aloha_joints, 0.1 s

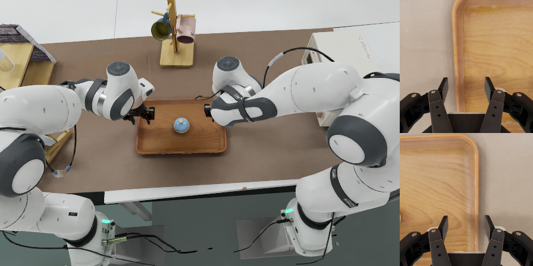R joints -2 0 39 -140 0 141 43, 377 -119 50, 1 2 -100, -8 -100 -2, 60. L joints -15 -6 -20 -147 -2 142 -24, 393 211 43, 1 1 -100, -6 -100 -1, 60. Camera -183 -15 1042, 45 -1 -89, -7 -100 -2
[-0.257, -0.097, -0.355, -2.562, -0.038, 2.487, -0.417, 0.68, -0.029, 0.001, 0.673, -2.443, 0.001, 2.455, 0.747, 0.68]

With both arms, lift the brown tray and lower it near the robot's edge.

[-0.245, -0.253, -0.301, -2.531, -0.095, 2.301, -0.308, 0.68, -0.031, -0.209, 0.630, -2.450, 0.148, 2.266, 0.586, 0.68]
